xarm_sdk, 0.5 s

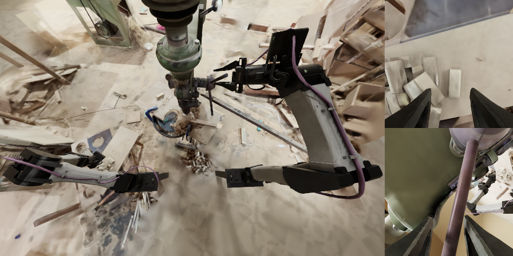R 353 -101 418, 27 92 -30, -64 -6 -76, 36. L 147 687 -132, 18 26 -95, 79 -61 -2, 46. Camera 50 1 713, 35 -2 -94, -4 -100 0
right.set_servo_cartesian([353.4, -101.0, 418.4, -111.1, 35.0, -29.0])
right.set_gripper_position(341)
left.set_servo_cartesian([146.5, 687.3, -132.5, -178.8, -18.5, 51.8])
left.set_gripper_position(436)

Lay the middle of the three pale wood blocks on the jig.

right.set_servo_cartesian([353.3, -101.0, 418.2, -111.2, 35.1, -29.0])
right.set_gripper_position(338)
left.set_servo_cartesian([150.0, 679.6, -149.4, -180.5, 12.6, 49.6])
left.set_gripper_position(441)
